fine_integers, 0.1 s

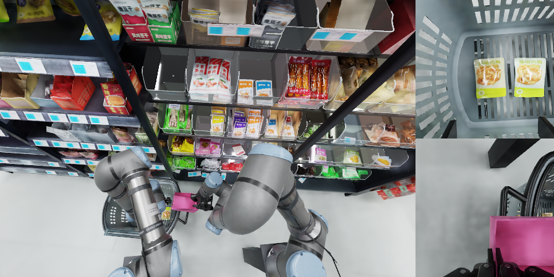R 316 53 545, -14 29 -95, 13 95 27, 5. L 381 331 259, -17 1 -99, 18 98 -2, 88. Camera 114 27 1622, 51 -5 -86, -7 -100 1
31587,5293,54494,-1684,-29499,-4270,462,38093,33123,25931,-2736,-29622,78,8760

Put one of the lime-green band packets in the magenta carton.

31593,5269,54487,-1694,-29501,-4251,3,37821,32994,16130,-2146,-29468,-157,8757
